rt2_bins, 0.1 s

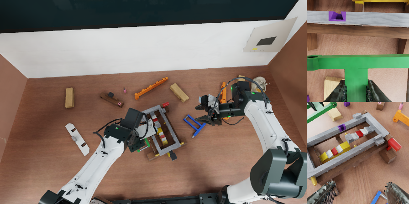R 343 -169 213, 19 79 -58, 97 -24 0, 50. L 277 101 134, 23 -17 -96, -91 -39 -15, 20. Camera 57 43 865, 48 -3 -88, -7 -100 -1

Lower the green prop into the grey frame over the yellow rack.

0 128 128 128 128 128 128 115 134 109 129 129 127 123 255
